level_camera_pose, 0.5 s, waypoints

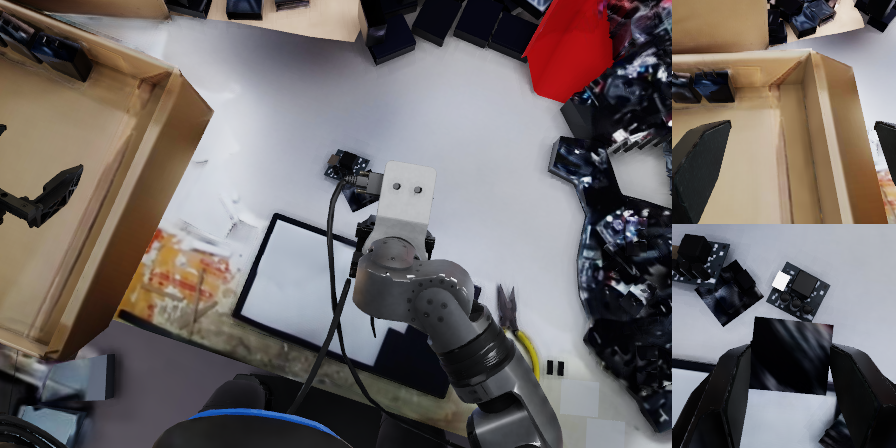R 65 826 148, 10 87 47, 98 -2 -18, 41. L -274 683 191, 41 60 69, 88 -7 -47, 82. Camera 888, 0 98 18, 100 0 0
R516707287510587547598498482041 L432671298541560569588493453082

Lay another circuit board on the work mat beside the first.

R514709280505588548600498493035 L431671298
